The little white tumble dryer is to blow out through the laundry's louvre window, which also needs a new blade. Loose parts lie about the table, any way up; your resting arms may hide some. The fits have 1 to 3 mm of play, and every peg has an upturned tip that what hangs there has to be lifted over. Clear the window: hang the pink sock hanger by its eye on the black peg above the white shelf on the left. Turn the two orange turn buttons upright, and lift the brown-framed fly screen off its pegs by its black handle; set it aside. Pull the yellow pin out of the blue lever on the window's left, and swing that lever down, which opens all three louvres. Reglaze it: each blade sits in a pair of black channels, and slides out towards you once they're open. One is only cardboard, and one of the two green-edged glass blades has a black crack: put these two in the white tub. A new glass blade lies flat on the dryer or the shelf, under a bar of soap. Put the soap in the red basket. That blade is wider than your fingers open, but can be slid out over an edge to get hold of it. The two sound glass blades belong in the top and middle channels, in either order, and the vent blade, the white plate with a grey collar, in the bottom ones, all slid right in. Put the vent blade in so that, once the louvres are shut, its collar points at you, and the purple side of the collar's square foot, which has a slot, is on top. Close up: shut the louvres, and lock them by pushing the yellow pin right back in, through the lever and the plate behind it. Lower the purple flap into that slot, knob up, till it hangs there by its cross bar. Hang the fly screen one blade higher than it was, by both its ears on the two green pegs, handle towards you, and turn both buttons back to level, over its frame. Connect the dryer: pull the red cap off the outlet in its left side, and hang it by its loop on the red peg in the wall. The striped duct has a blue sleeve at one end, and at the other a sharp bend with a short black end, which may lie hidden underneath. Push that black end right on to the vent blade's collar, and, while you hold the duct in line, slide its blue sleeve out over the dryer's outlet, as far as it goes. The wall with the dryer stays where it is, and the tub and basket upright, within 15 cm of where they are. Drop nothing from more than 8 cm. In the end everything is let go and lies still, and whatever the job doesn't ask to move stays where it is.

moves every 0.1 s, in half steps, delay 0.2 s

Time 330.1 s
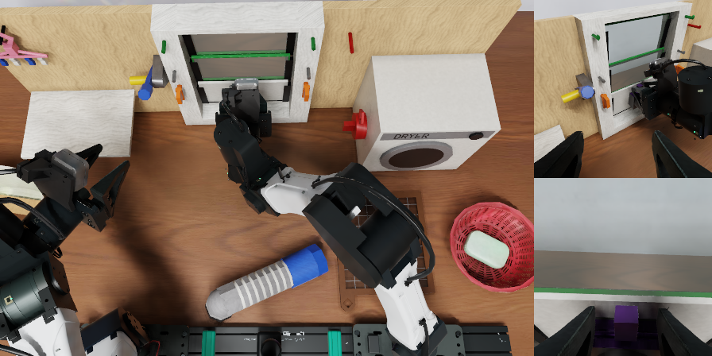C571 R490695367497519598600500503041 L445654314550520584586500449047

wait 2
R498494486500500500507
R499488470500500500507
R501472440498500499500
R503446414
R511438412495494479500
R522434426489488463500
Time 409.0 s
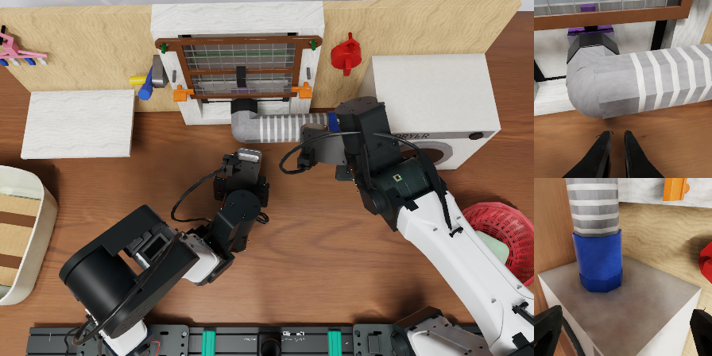C571 R538679337501570571499429570085 L493707337514528595599500485010

L495496511503494499500
L495494511503494499500
L495496511503494499500
L494496508503494499500
L495498506
L496498503
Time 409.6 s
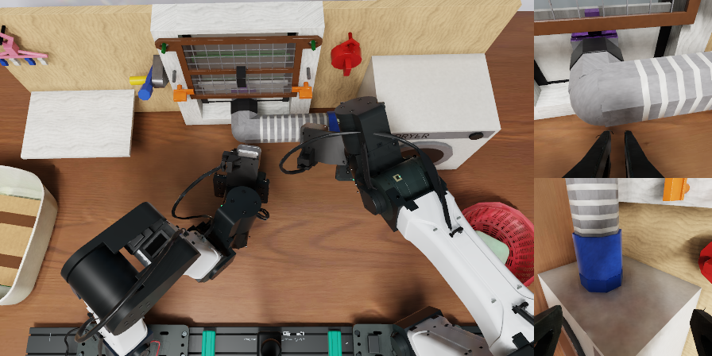C571 R538679337501570571499429570085 L492706338513527595599500487010

hold
hold
hold
hold
L501500503
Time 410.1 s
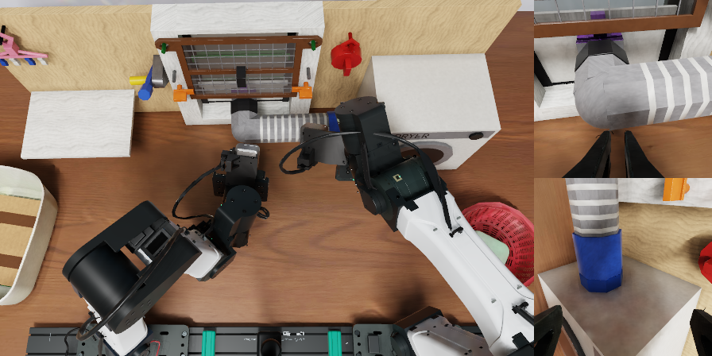C571 R538679337501570571499429570085 L492706339511526596599500489010

L500500504
L500500509
L501500512
L503500513
L504500513
L505502512
L507504513
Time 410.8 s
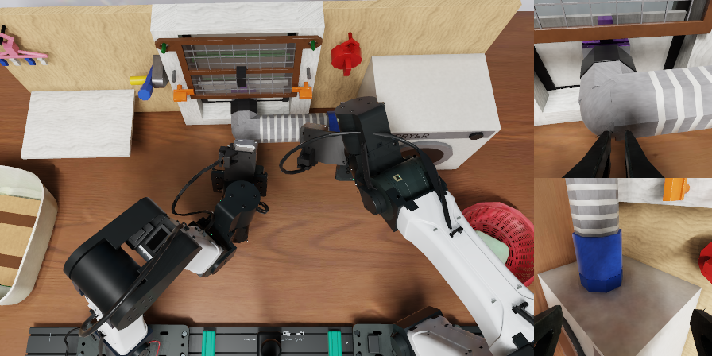C571 R538679337501570571499429570085 L491705341509526596600499491010

L508506511498506504500
L508504511498506504500
L508502511499506502500
L508502511499506502500
L509502509499506502500
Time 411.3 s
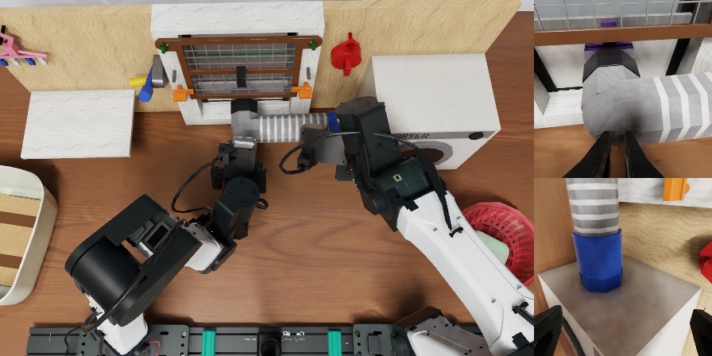C571 R538679337501570571499429570085 L490706343508525596600499492010

L509502509499506502500
L509502509499506502500
L509502509499506502500
L509502509499506502500
L509502509499506502500
L509502509499506502500
L508502511499506502500
L509502509499506502500
L509502509499506502500
L509502509499506502500
L509500496499506502500
L510496480499506502500
L510488462499506502500
L509478446499506502500
L508460437
L502446438
L498454450
L496464460
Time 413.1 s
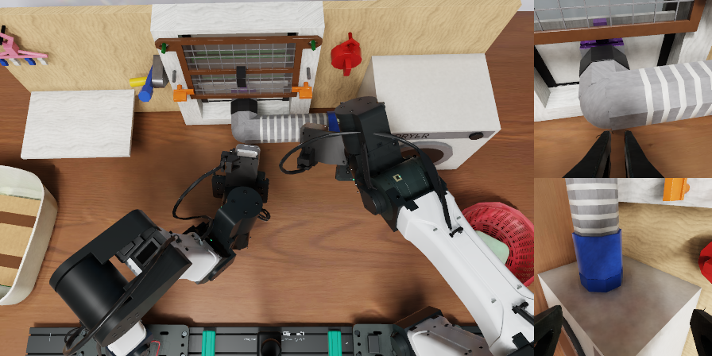C571 R538679337501570571499429570085 L492703336510527596599501489010

L495486470
L496494478
L497500483
L497500483
L499500484
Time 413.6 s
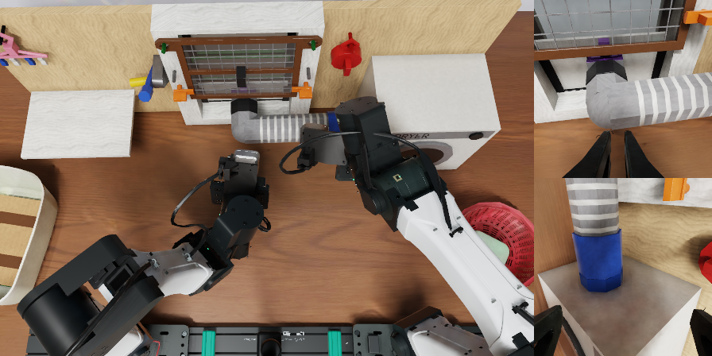C571 R538679337501570571499429570085 L492697333510525596600500490010

L499500484
L500498487
L500500491
L500500496
hold
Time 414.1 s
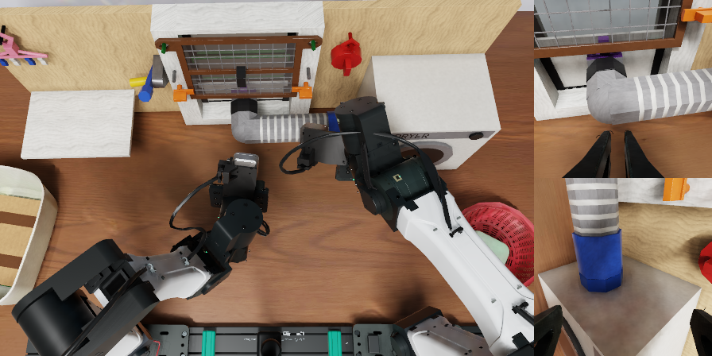C571 R538679337501570571499429570085 L491697331510526596599500489010

hold
hold
L500500500498500499540
L500500500498500499540
L500498500501500498538
L502498501501500498520
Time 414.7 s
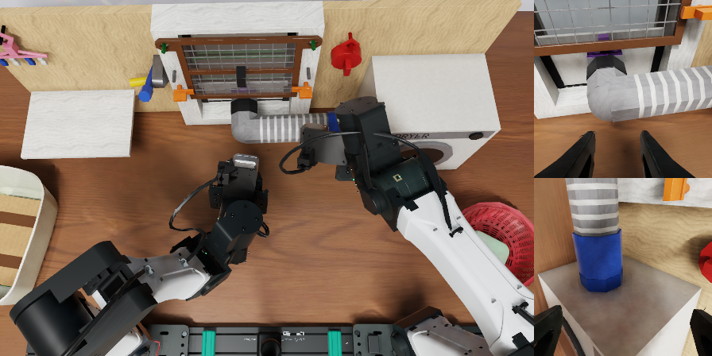C571 R538679337501570571499429570085 L491697330510526596599500489040

L500500500500500500509
hold
hold
hold
hold
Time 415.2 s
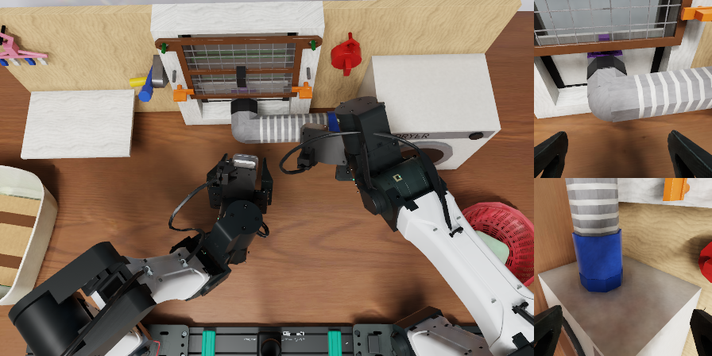C571 R538679337501570571499429570085 L491697330511526596599500489068

hold
hold
hold
hold
hold
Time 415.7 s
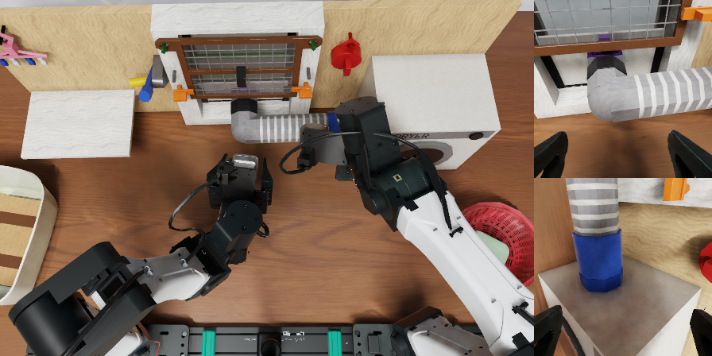C571 R538679337501570571499429570085 L491697330511526596599500489068

hold
hold
hold
hold
hold
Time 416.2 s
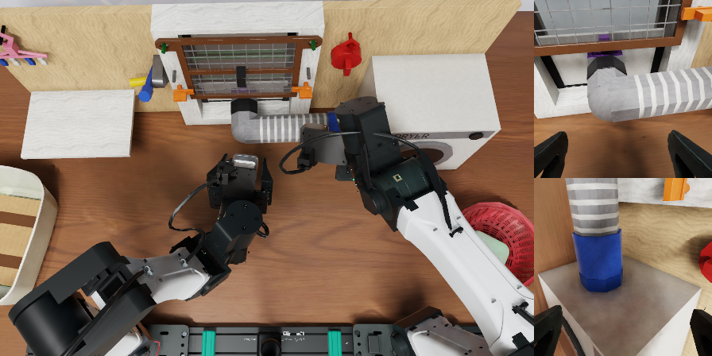C571 R538679337501570571499429570085 L491697330511526596599500489068

done
